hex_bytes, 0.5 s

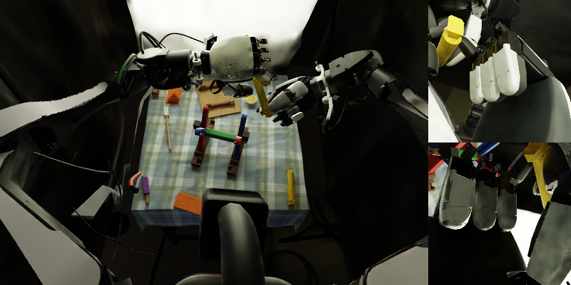R 128 513 388, -90 -40 -17, 43 -87 -26, 14, tips 45 92 66, 46 52 71, 24 75 6, 38 73 -9, 50 73 -26. L 105 488 435, 59 74 -31, 77 -63 -4, 26, tips 38 -98 72, 39 -46 74, 23 -73 11, 38 -73 -4, 48 -73 -18. Camera 755, 1 86 50, 100 -1 0

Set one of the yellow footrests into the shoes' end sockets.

800800800800800800FFF8008008008008008008008008008008008008008008008067FD8087E180D801FFF80682F7F28017D97F1800800800800800800800800800
